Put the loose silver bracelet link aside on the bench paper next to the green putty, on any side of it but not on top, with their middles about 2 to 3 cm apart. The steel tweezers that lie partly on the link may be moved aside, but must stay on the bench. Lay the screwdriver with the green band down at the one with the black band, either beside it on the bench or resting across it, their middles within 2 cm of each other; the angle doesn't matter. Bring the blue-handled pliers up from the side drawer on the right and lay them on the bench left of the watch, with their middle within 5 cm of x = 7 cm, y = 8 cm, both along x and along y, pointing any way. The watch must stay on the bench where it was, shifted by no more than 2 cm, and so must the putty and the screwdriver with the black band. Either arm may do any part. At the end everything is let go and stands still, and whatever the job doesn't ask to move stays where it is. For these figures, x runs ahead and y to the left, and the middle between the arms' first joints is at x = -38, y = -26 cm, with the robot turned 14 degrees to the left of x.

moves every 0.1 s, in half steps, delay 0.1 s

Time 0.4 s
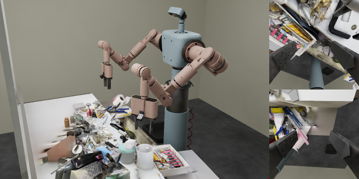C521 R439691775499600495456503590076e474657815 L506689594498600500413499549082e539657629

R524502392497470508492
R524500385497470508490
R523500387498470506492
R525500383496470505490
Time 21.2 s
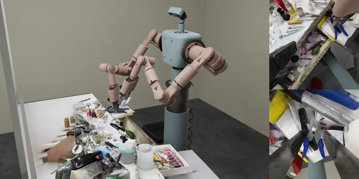C521 R459725740511599497517501599047e486665797 L472686693464591518545501589082e531650629

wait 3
R500480500
R500460500
R500434500
R498412499
R495410479500504500490
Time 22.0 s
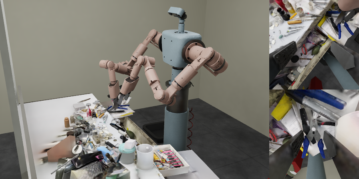C521 R460713741512599498517500599047e483661794 L472686693464591518545501589082e531650629

R496414458500508500490
R498434427499512502490
R498452404499516502490
R500470394501518503490
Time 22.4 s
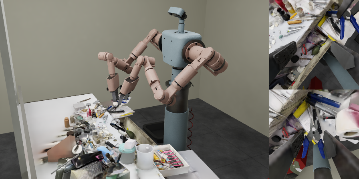C521 R459699728511599497526500596047e481652782 L472686693464591518545501589082e531650629

R500480387501520503490
R502486394500518500490
R504486400500516500490
R503488427502512501490
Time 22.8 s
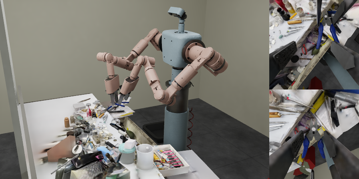C521 R459697706510599497540499592047e483641766 L472686693464591518545501589082e531650629

R503490444500508500490
R502494471e496472488
R501496490e490488503
R497498501
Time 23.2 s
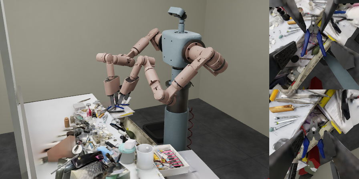C521 R460695698511599496543499590047e484634759 L472686693464591518545501589082e531650629

hold
hold
hold
L496516499502498501500
L492530499
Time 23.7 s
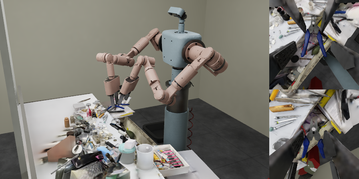C521 R460695699510599496543499590047e484634760 L472687693463591519545500589082e532651629

L491534501
L490532503e520530526
L494522504e521530531
L497516508
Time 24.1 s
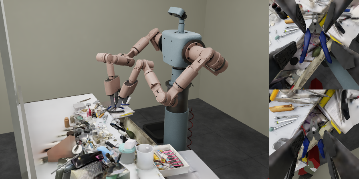C521 R460695699510599496543499590047e484634760 L470694693463591518545500590082e535655630

L499508504501498498460
L500502500501498498460
L500500500500500500460
L500500500500500500460
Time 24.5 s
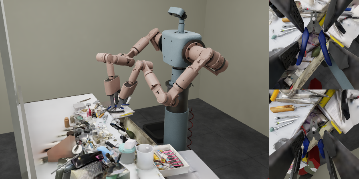C521 R460695699510599496544499590047e484634760 L470694694464591518544500590069e536656632

L500500500500500500460
hold
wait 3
R500500500500500500515
R500500500500500500515
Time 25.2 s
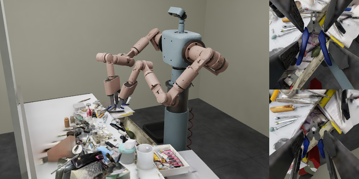C521 R460695699510599496544499590051e484634760 L470694694464591518544500590069e536656632

R500500500500500500509
hold
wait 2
R497478501
R495454502
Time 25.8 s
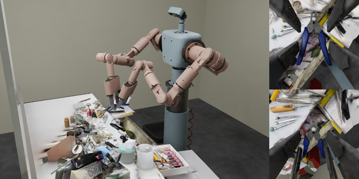C521 R460694699511599497543498590062e483633760 L470694694464591518544500590069e536656632

R483442530
R473440556 Le508510513
R461460586 L501500479e515516501
R457478603e450524580 L504502459
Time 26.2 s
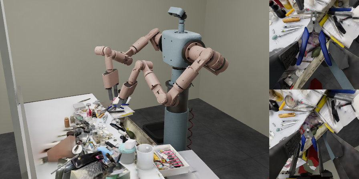C521 R455682709510599496543499590062e478632766 L470694693464591518545500590069e537657631

R459488604e453524585 L505504427
R460492605 L506504405
R470494578 L507506390
R478496556 L507506386500500500490e540522436
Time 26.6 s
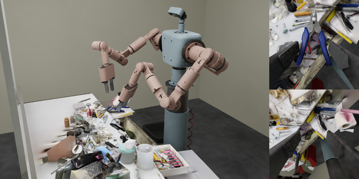C521 R447680730510599497544499590062e470636779 L471694675463591518545500590069e541660621

R487498529 L506506381e544520437
R497500509 L508506384
L508508384500500500490
L508506382
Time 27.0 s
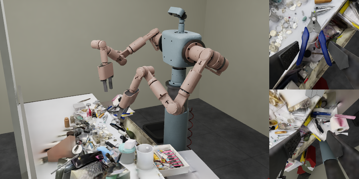C521 R446680732510599496543499590062e469637783 L472695655464591519545499589069e548662608

L509510386
L507512392498500499490
Re492494510 L506532424
Re492492512 L504550448e540522489
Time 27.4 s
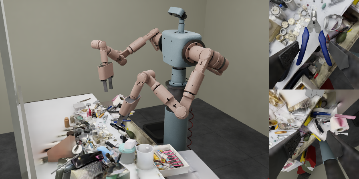C521 R447680732511599496543499590062e469637784 L473698631463591519545500589069e557662595

L505556474e533528508
L503554492
L502538501
L503522499
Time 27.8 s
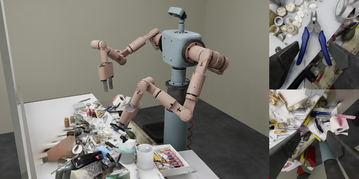C521 R446680733510599496543499590062e468637785 L474708629464591519546499589069e562665594

L501510498
L501504498
hold
hold
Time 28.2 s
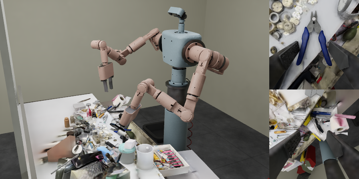C521 R446680733510599496543499590062e468636785 L474709629464591519546499589069e563666594

hold
L500502500500500500514
L500500500500500500513
L501500498500500500508
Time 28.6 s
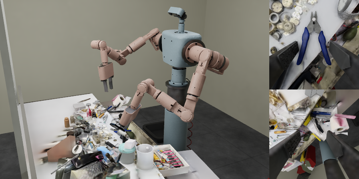C521 R446680733510599496543499590062e468636785 L474709629464591519546499589078e563666594

L500500500
L500500500
hold
hold
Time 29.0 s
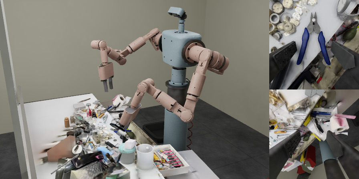C521 R446680733510599496543499590062e468636785 L474709629464591519546499589082e561665595

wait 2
L501480503498500495500
L503460503494500492500
L515436501492500487500
L530422500488502481500
L548426492487502478500
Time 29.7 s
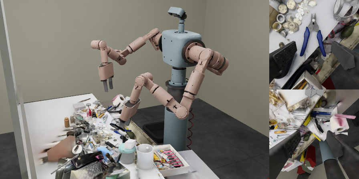C521 R446680733510599496543499590062e468636785 L478699628474596513545500589082e554659595

L562438486489502477500
L551456488491500484500
L535468491493500489500e479488512
L516484497498502495500
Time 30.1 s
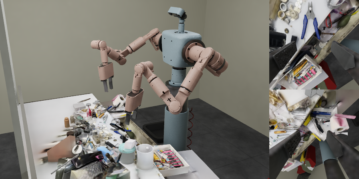C521 R446680733510599496543499590062e468636785 L488690626486599507545500589082e547653595

L504494501
hold
hold
hold
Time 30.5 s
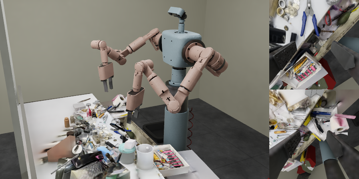C521 R446680733510599496543499590062e468636785 L490689626488599506546500589082e546653596

hold
hold
hold
hold
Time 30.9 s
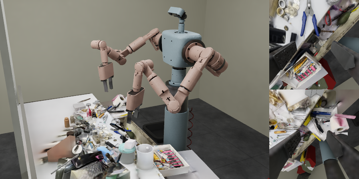C521 R446680733510599496543499590062e468636785 L490689626488599506546500589082e546653596

hold
hold
hold
hold
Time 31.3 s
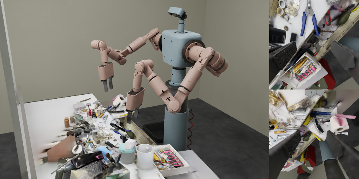C521 R446680733510599496543499590062e468636785 L490689626488599506546500589082e546653596

hold
hold
hold
hold
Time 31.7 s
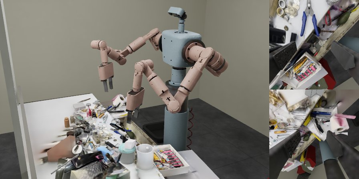C521 R446680733510599496543499590062e468636785 L490689626488599506546500589082e546653596

done
